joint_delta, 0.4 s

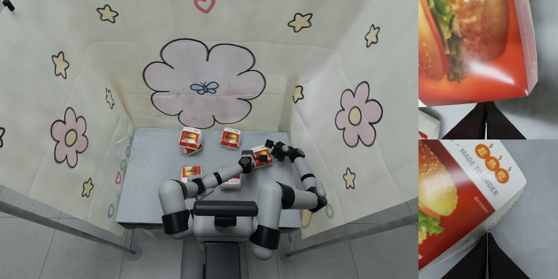R joints -18 54 -25 -83 -2 10 -53, 492 -331 42, 27 35 -90, 92 -37 13, 1. L joints -16 -13 -61 -72 -50 55 -47, 444 -187 33, 31 -23 -92, -95 -2 -31, 0. Camera -169 44 1326, 51 1 -86, 2 -100 0

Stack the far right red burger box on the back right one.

R491523496468525513488501 L475512493459507518466501
